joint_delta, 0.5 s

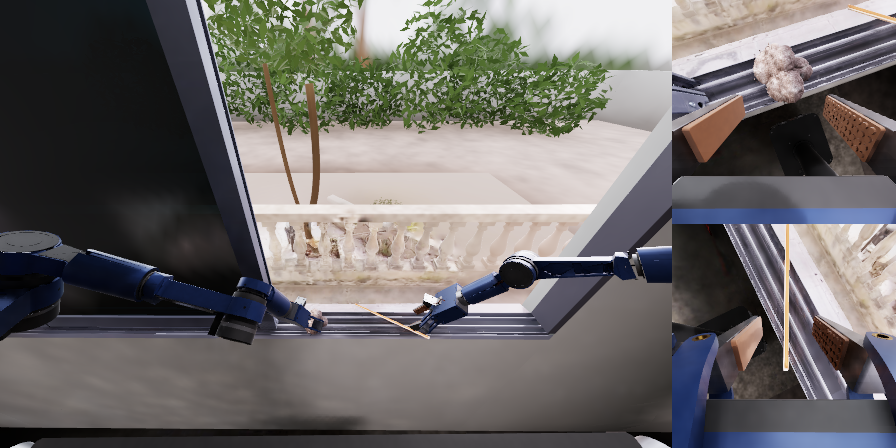R joints -29 26 -101 101 26 -29, 434 -252 95, 22 44 -87, 90 -44 0, 52. L joints 17 64 -105 -49 61 -84, 414 90 102, 33 -20 -92, -35 -93 8, 75. Torso joints 387. Base. Camera 17 -1 757, 82 0 -57, -1 -100 0

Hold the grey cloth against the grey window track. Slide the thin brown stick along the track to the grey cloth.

R496505504490495513494 L507507515504494506500 B500500500
